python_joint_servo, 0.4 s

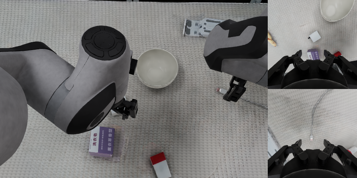R joints 7 13 -12 -142 17 150 44, 456 -285 63, -6 10 -99, -95 31 9, 85. L joints -73 0 42 -152 7 149 -65, 362 47 111, 0 6 -100, -28 -96 -6, 85. Camera 108 -22 859, 38 0 -92, 1 -100 0
right.servo_j([0.123, 0.235, -0.210, -2.476, 0.292, 2.620, 0.767])
right.gripper.move(0.085)
left.servo_j([-1.268, -0.006, 0.741, -2.649, 0.116, 2.607, -1.131])
left.gripper.move(0.085)

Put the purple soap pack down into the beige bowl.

right.servo_j([0.163, 0.337, -0.214, -2.515, 0.243, 2.830, 0.786])
left.servo_j([-1.203, -0.138, 0.708, -2.861, 0.235, 2.751, -1.434])
